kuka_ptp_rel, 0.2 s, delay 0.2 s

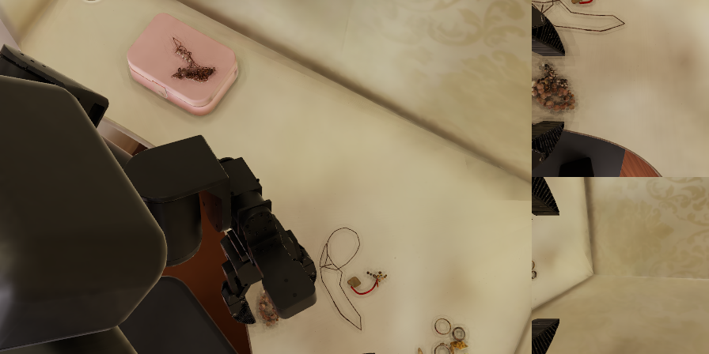R joints 72 -7 -8 -148 -8 -3 6, 267 -235 195, 95 13 -28, 14 -99 2, 105. L joints -20 25 -71 -125 -47 67 -78, 229 -40 17, -7 -36 -93, -98 19 0, 75. Camera 102 -175 954, 23 29 -93, 78 -63 0

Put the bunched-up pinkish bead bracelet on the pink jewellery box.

L: PTP_REL {A1 0.06, A2 0.01, A3 0.03, A4 -0.04, A5 -0.01, A6 0.04, A7 -0.02}
L: GRIP(23.7)
